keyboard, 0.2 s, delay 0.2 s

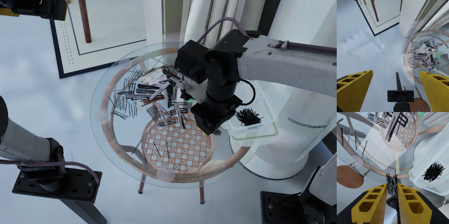R 107 583 343, 1 100 -1, 75 0 66, 18. L -287 384 510, 8 89 46, 99 -1 -15, 94. Camera 695, 0 84 55, 100 0 0

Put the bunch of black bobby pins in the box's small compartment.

R> d15 w8 e1 x4
